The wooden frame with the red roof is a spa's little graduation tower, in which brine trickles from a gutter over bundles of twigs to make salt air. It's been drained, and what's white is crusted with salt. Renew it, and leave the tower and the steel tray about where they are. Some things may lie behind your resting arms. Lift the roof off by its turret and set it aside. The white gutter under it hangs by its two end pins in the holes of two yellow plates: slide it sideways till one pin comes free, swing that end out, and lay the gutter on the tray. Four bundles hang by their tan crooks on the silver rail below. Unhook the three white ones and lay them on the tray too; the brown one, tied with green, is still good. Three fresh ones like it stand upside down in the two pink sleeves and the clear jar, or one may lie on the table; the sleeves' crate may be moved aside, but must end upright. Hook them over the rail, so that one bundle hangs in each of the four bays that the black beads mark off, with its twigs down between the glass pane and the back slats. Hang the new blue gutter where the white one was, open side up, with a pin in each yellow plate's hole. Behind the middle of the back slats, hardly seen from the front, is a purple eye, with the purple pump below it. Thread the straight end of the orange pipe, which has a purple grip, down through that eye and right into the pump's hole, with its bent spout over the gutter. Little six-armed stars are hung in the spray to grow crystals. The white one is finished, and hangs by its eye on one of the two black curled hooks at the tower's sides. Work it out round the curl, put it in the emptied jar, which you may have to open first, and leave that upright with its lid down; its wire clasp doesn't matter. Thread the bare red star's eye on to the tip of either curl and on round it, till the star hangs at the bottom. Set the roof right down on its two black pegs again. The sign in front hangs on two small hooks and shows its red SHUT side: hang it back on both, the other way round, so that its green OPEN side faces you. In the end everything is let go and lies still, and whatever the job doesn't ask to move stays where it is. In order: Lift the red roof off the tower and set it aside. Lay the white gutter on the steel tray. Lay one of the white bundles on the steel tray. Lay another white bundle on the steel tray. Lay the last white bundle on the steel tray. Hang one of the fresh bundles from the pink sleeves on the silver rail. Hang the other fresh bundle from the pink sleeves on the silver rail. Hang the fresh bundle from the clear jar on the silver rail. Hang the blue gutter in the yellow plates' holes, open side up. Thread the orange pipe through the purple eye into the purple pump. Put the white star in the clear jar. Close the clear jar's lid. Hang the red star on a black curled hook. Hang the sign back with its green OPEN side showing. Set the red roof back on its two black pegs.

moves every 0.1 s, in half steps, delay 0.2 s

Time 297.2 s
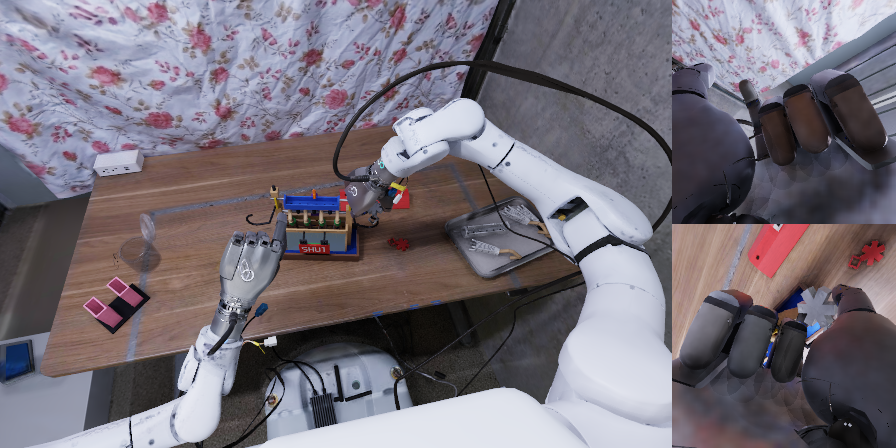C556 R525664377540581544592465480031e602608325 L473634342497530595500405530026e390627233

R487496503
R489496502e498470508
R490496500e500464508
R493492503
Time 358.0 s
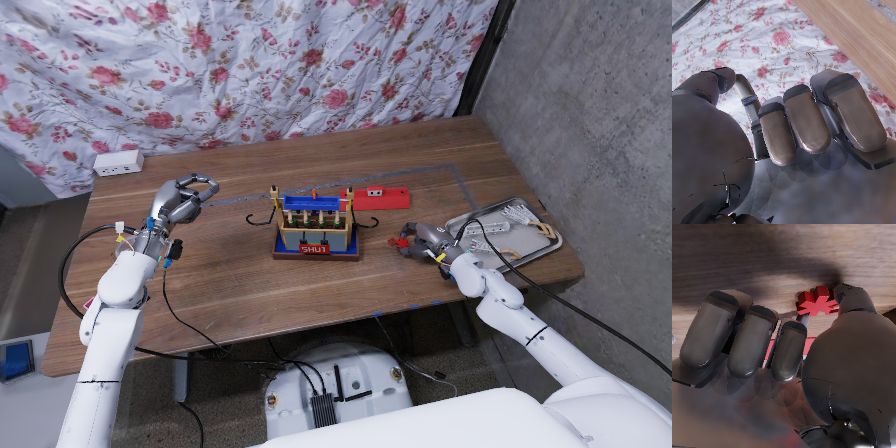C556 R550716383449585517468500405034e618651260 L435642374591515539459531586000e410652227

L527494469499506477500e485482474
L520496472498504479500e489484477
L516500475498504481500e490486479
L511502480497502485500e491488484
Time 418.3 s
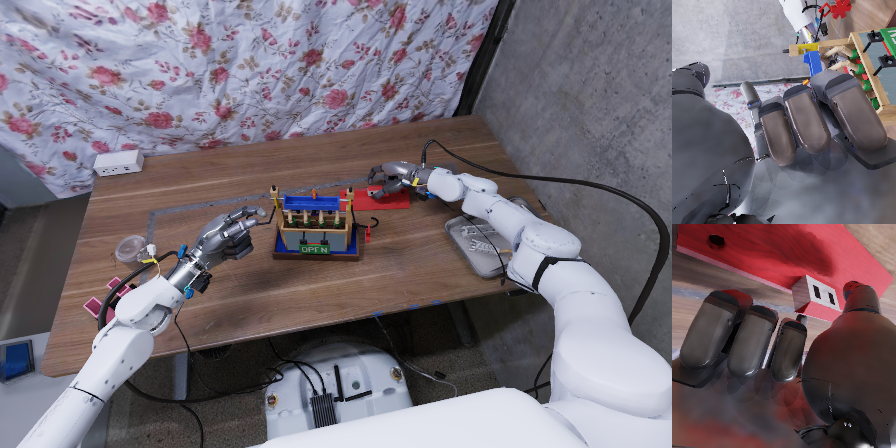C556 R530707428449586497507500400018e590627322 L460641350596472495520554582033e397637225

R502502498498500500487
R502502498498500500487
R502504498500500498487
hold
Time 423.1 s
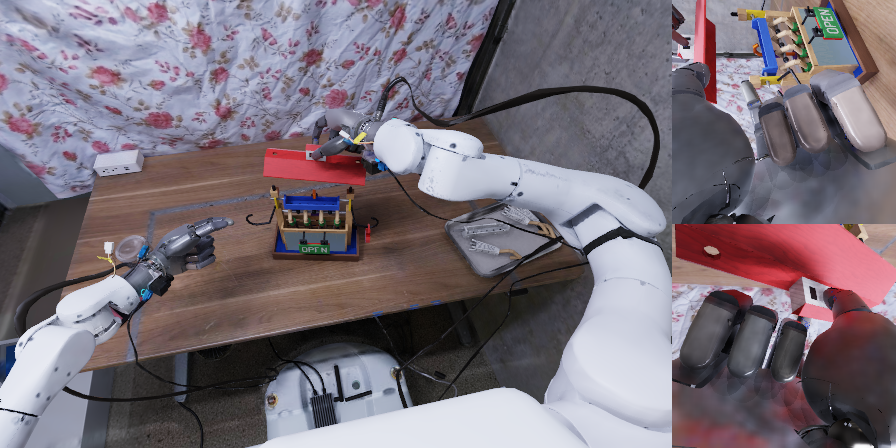C556 R487628386446584508487501401016e604604325 L442648351599493515496577563033e393626215

R489528485503496497490
R493524494
R497526497
R497518495
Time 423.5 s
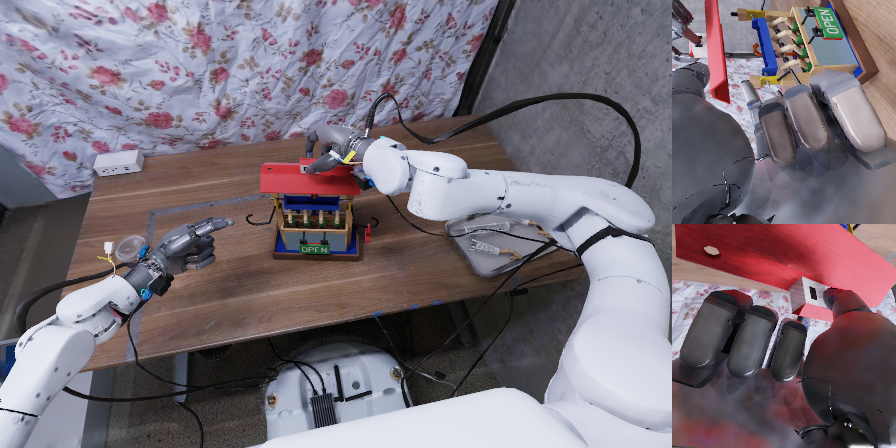C556 R485635383449585509490505401016e602605325 L442648351599493515496577563033e393626215

R498510500e504492501
R498508502e504488501
R501508504
R501506504
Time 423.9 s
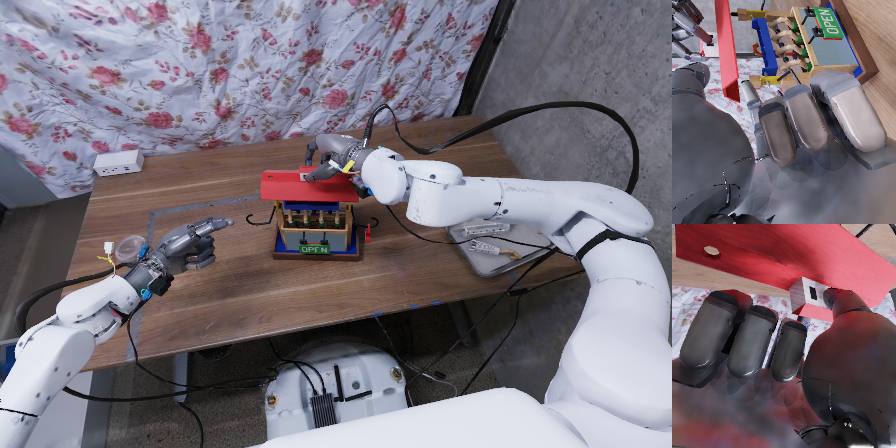C556 R484640382449585508491504401016e603606325 L442648351599493515496577563033e393626215

R499506504
R499510504
R500506502
hold
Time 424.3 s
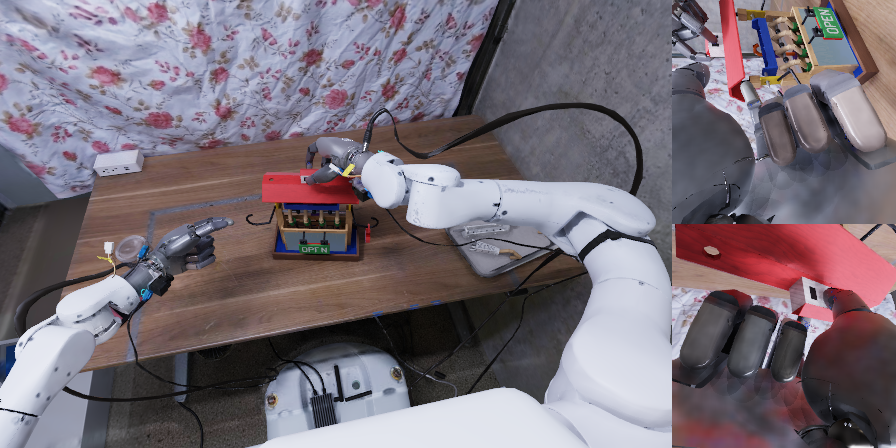C556 R484642382449585509491504401016e603606325 L442648351599493515496577563033e393626215

R498494502
R498494502
R500494502
R500494502e502490502
R498494502
R499492504
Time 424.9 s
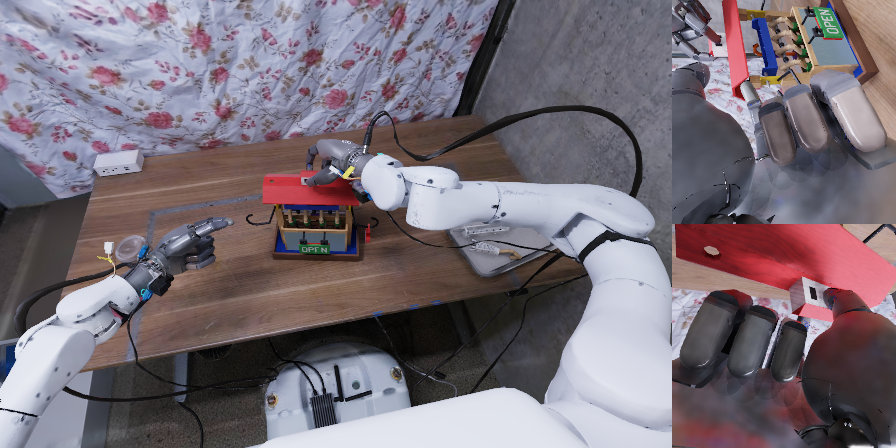C556 R484643382449585508490504401016e603607324 L442648351599493515496577563033e393626215

R499490506
R499490506
R497490505
R497490503
R497490503
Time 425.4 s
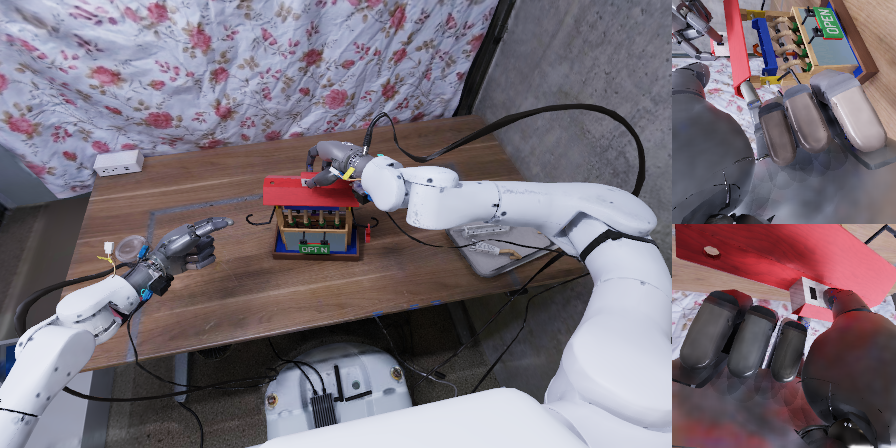C556 R485644382449586508490504401016e603606324 L442648351599493515496577563033e393626215

R497490503
R497490503
R497490503
R497490503
R498492502
R498494500
R500496500
hold
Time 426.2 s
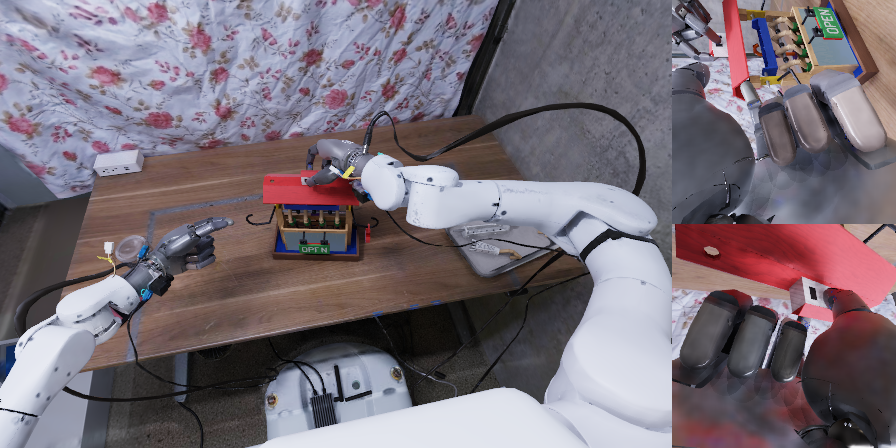C556 R484643383449585509490504401016e603606325 L442648351599493515496577563033e393626215

hold
R498504500
R498510500498502498490
R500516500
R500514500
R502508500
R500504498
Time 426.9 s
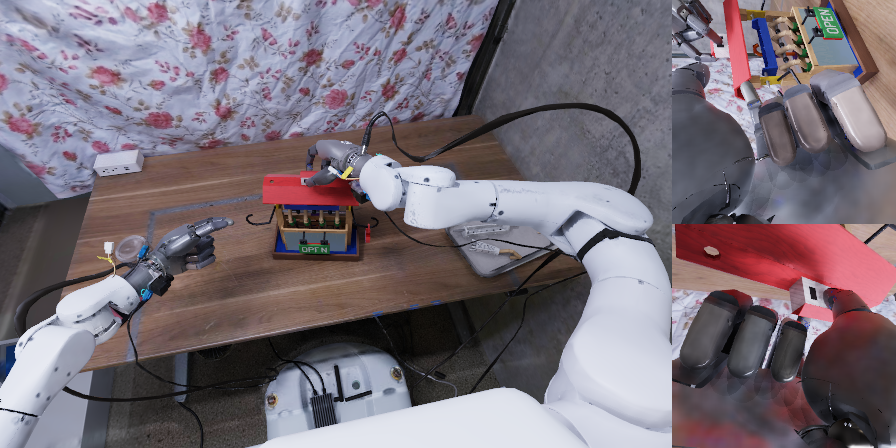C556 R484644383449586509490504401016e602606325 L442648351599493515496577563033e393626215

R500504498
R500504498
R500504500
R500504500
R500504498
R500504498
R500504498
R500504498
R500504498
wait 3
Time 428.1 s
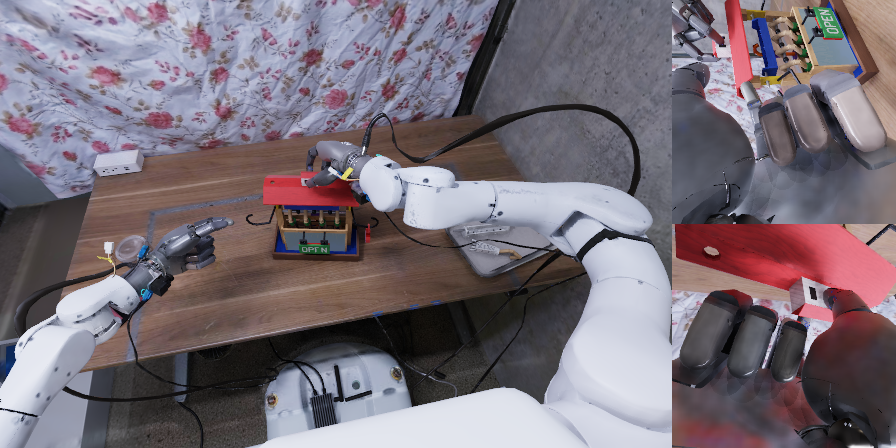C556 R484644383449586509489504401016e602607325 L442648351599493515496577563033e393626215

R500502500498502500490
hold
hold
hold
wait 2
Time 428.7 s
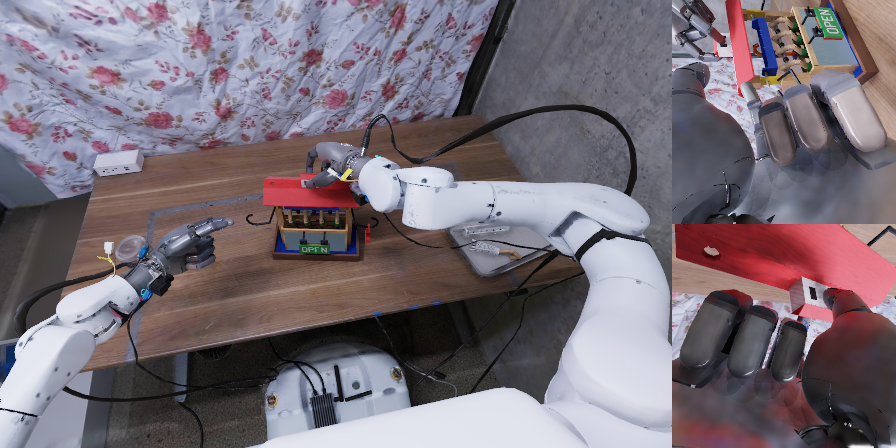C556 R484645383450586509489503401016e602607325 L442648351599493515496577563033e393626215

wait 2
R500504500
R500508500
R500512500
R500512500
R500516498e504490501
R500516498e504490501
R502510500
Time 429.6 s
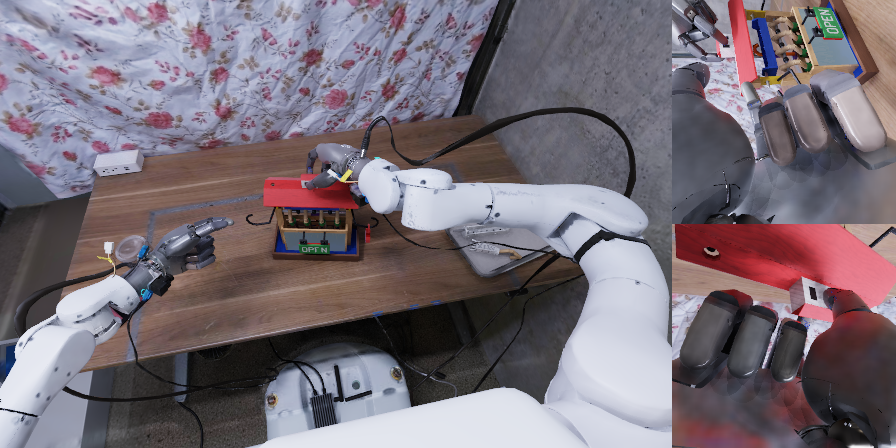C556 R484647383449586508488503401016e602607325 L442648351599493515496577563033e393626215

R500508502
R500512502
R500510500
R500506500
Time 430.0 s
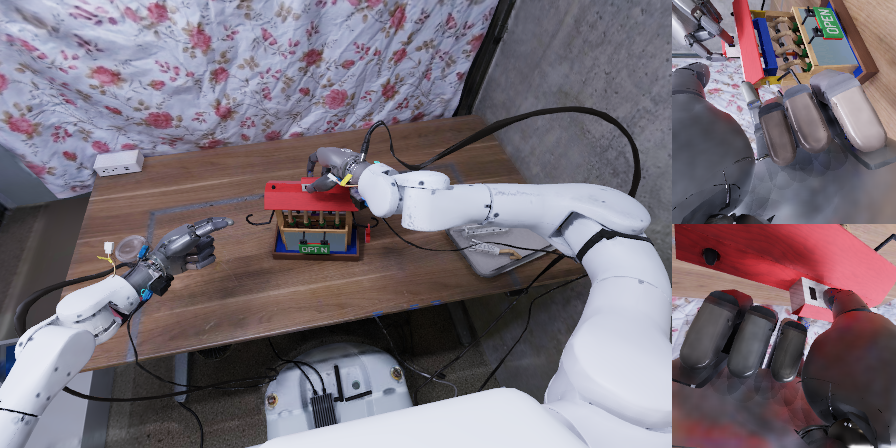C556 R484649383450586508489503401016e602607325 L442648351599493515496577563033e393626215

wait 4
R500500500
hold
R500500498
hold
R500500498500500500514
R502500498500500500505
hold
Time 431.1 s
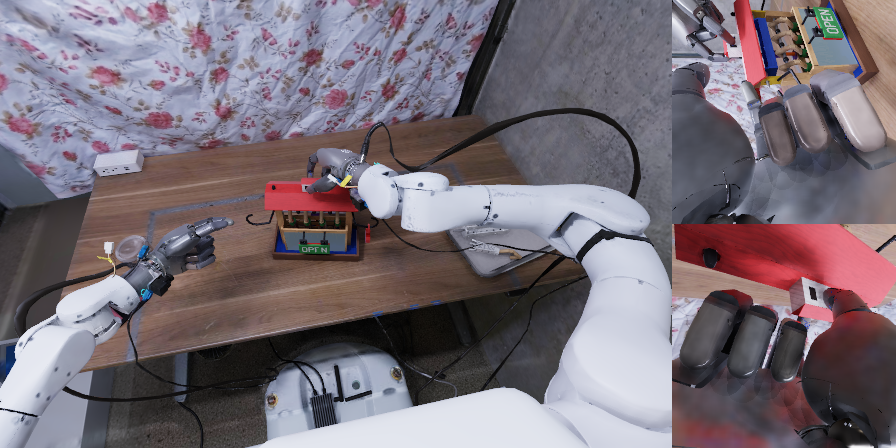C556 R484650383450586508489503401016e602607325 L442648351599493515496577563033e393626215

hold
hold
hold
hold
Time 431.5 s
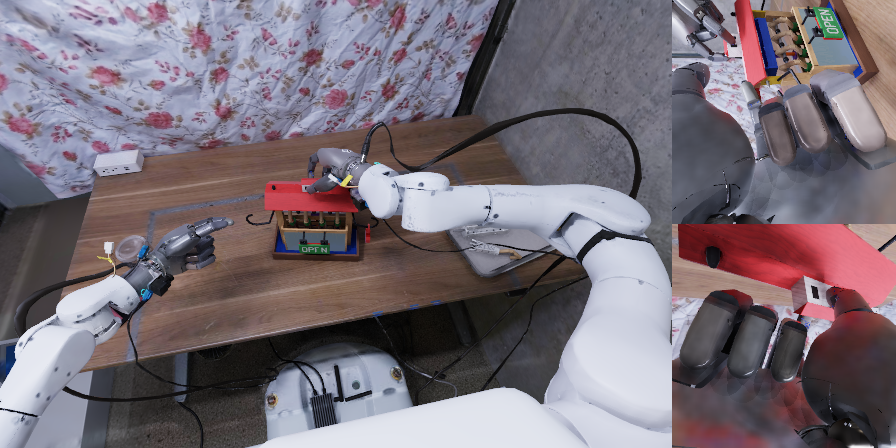C556 R485650383450586509488503401019e602607325 L442648351599493515496577563033e393626215

R498500500500500500518
R498500500500500500518
R500500500500500500508
hold
hold
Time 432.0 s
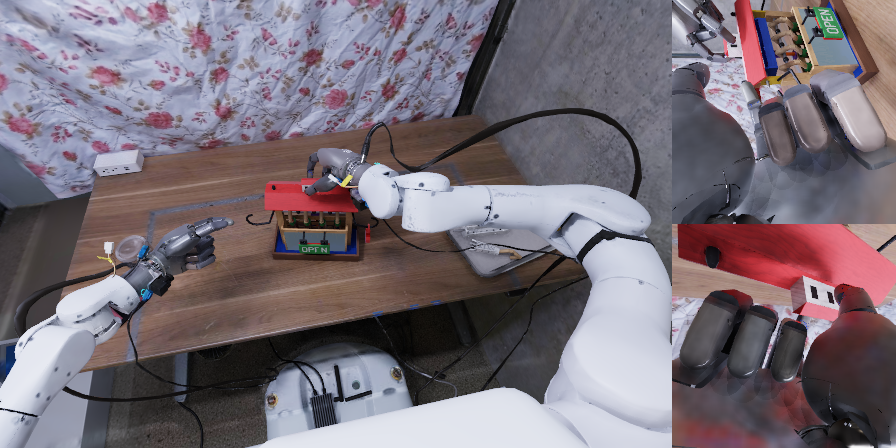C556 R485650383450586509488503401033e603607325 L442648351599493515496577563033e393626215

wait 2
R509484498500500500509
R519468496500500500509
R535442499498502500500
R546424504
R563422522490508498500
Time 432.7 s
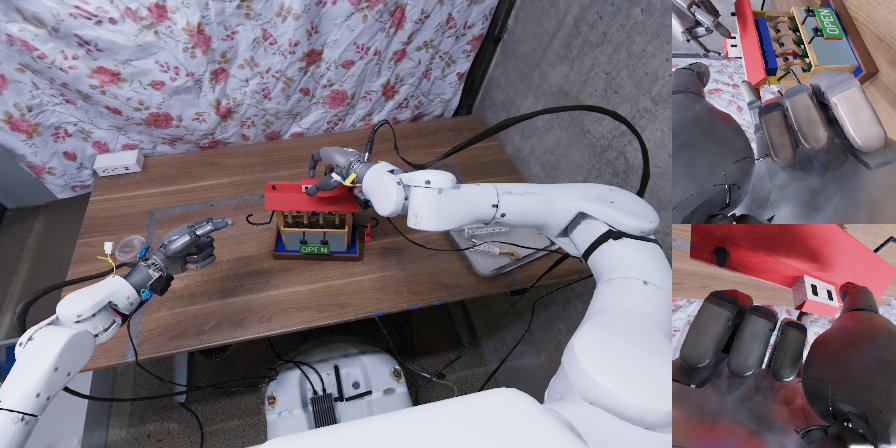C556 R488646381450586506488500401041e606603324 L442648351599493515496577563033e393626215

R577432531481512494500
R579442542481516494500
R575452543483516494500
R562468534484512497500e515444489
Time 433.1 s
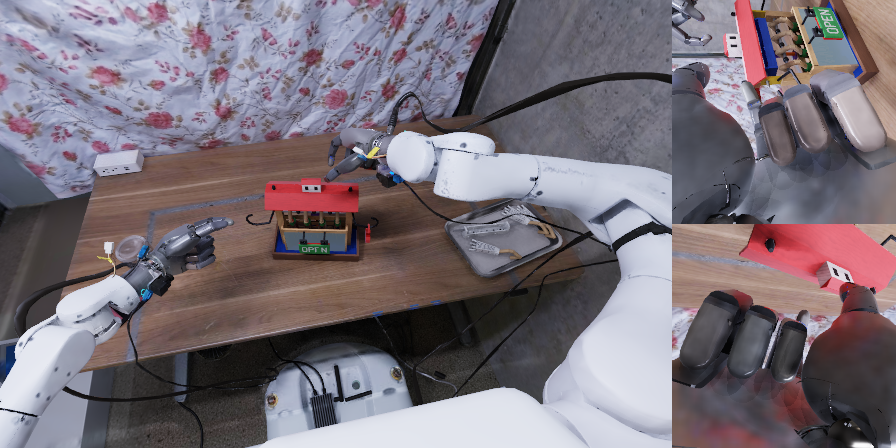C556 R501635384453588498482489402041e611593321 L442648351599493515496577563033e393626215

R564474534482512496500e515446489
R570478534479514493500
R565478532483514494500
R565482530483512494500
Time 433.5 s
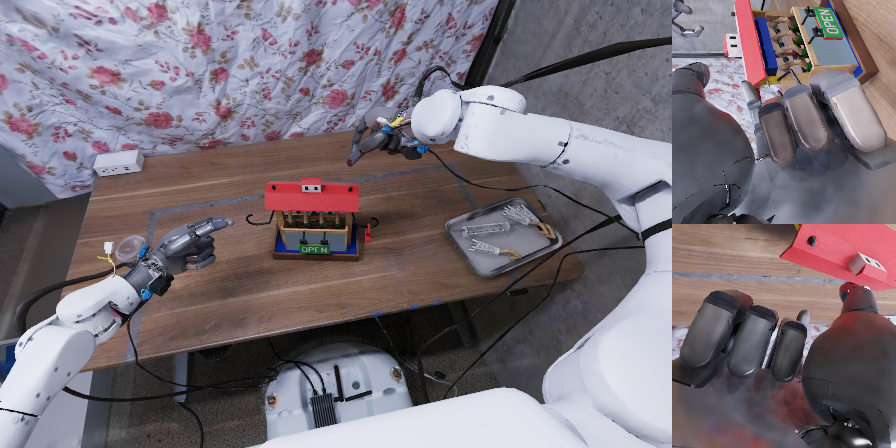C556 R514631389456589488474475407041e614584319 L442648351599493515496577563033e393626215

R569486531479514493500
R565486530481514494500
R565488530481512494500
R567494529478512495500
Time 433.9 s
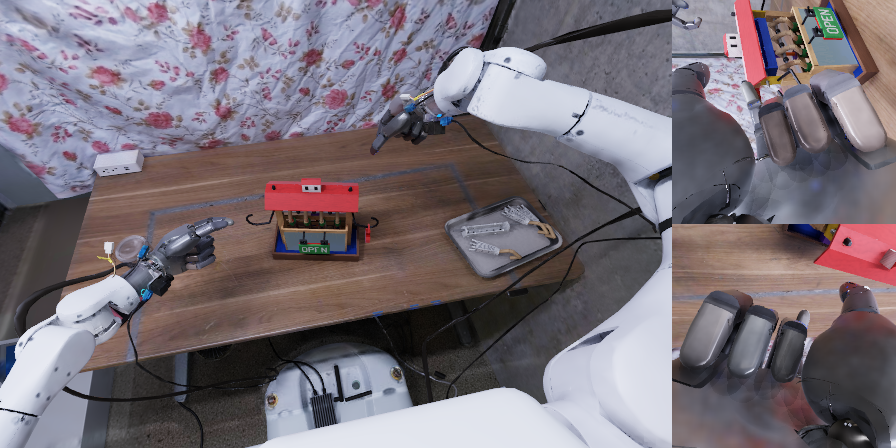C556 R527628394459589480465464413041e614577318 L442648351599493515496577563033e393626215

R564496528480514496500
R564498528479514493500
R562500528479512493500
R560502527482512496500
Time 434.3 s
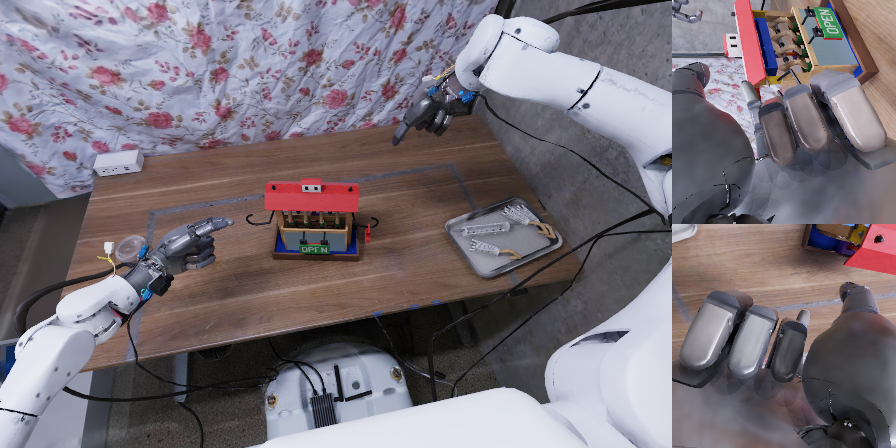C556 R539628399460586469457453423041e613573319 L442648351599493515496577563033e393626215

R539502517488508497500
R532504513491506496500
R528506512490504498500
R528508514492506498500
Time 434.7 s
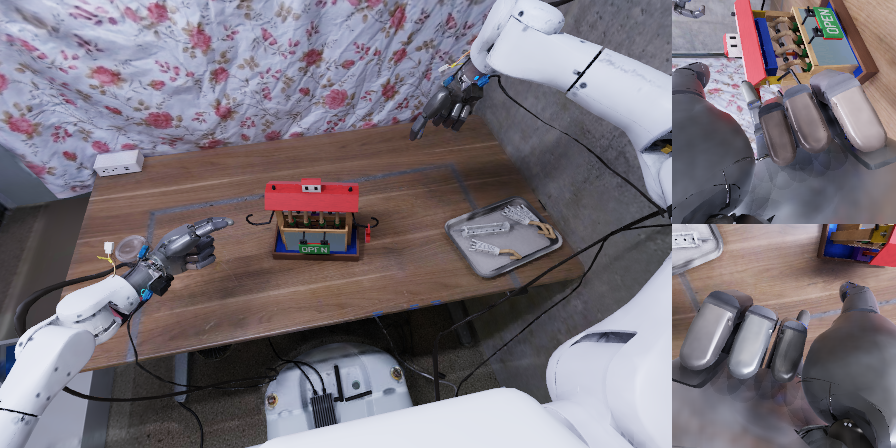C556 R548629402461584463452446431041e610570320 L442648351599493515496577563033e393626215

R524508511492506498500
R519506508494504499500
R517504508497504497500
R515502505497502497500e491486502
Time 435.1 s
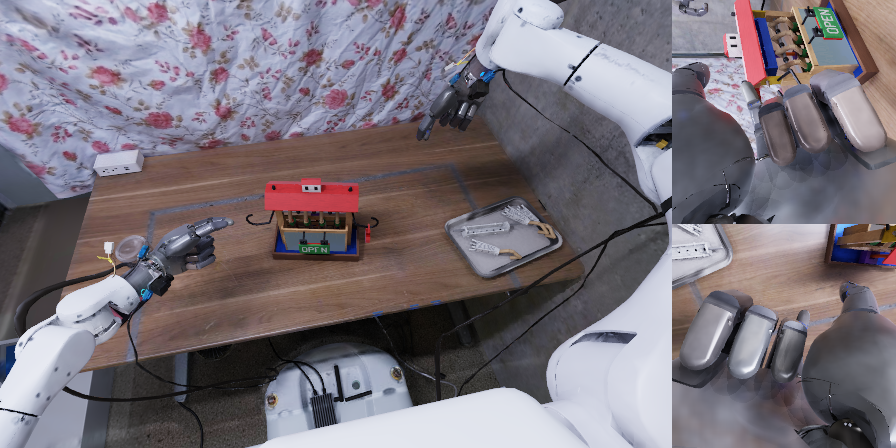C556 R552631404460582459449443435041e608569321 L442648351599493515496577563033e393626215

R513502505496502499500e489484502
R518502510497504497500
R516500510
R507500504
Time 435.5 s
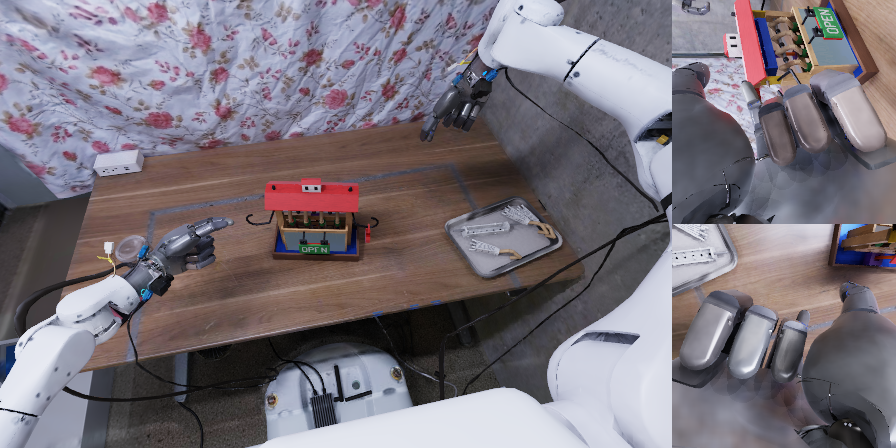C556 R555632405460581458448442438041e607568322 L442648351599493515496577563033e393626215

hold
hold
hold
hold
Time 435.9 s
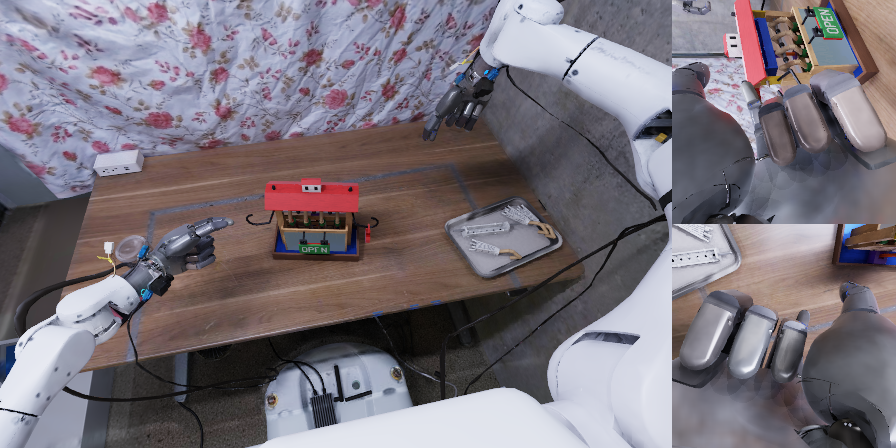C556 R556632405460581457447442438041e606567322 L442648351599493515496577563033e393626215

hold
hold
hold
hold
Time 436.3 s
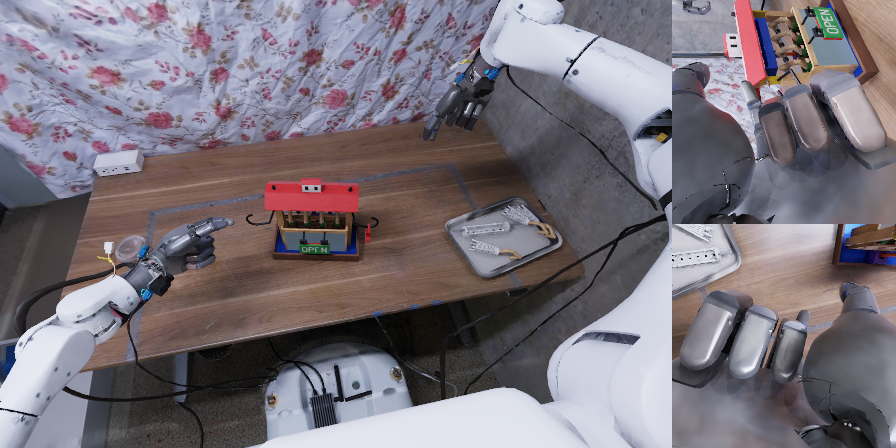C556 R556632405460581457447442438041e606567322 L442648351599493515496577563033e393626215

hold
hold
hold
hold
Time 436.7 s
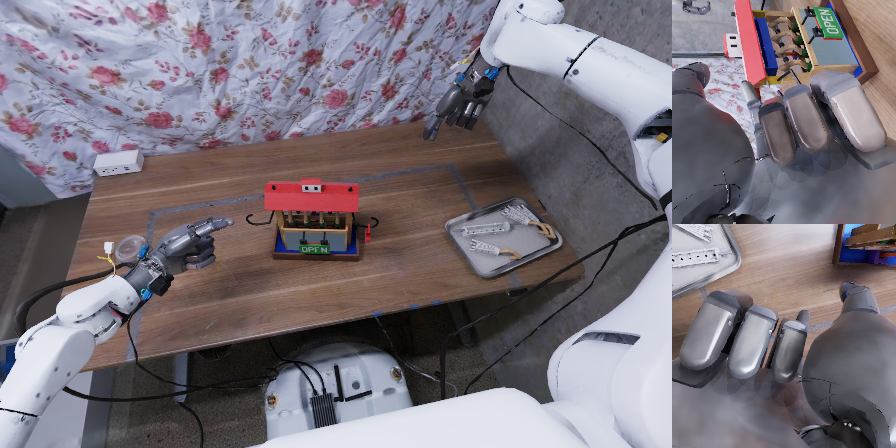C556 R556632405460581457447442438041e606567322 L442648351599493515496577563033e393626215

hold
hold
hold
hold
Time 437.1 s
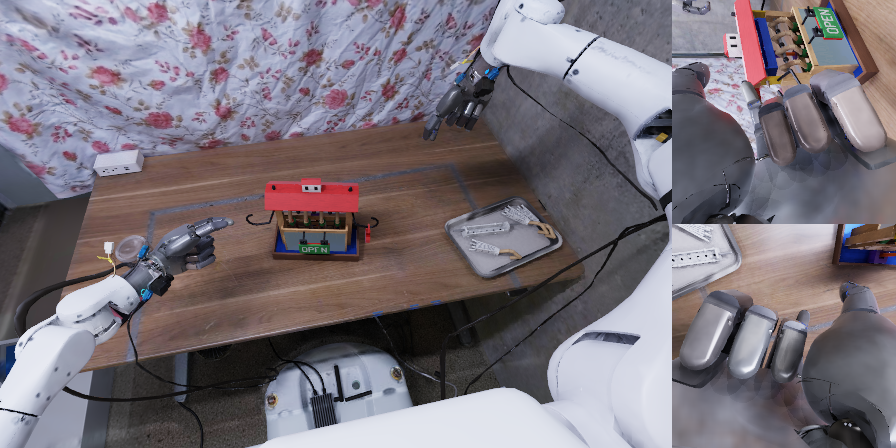C556 R556632405460581457447442438041e606567322 L442648351599493515496577563033e393626215

done
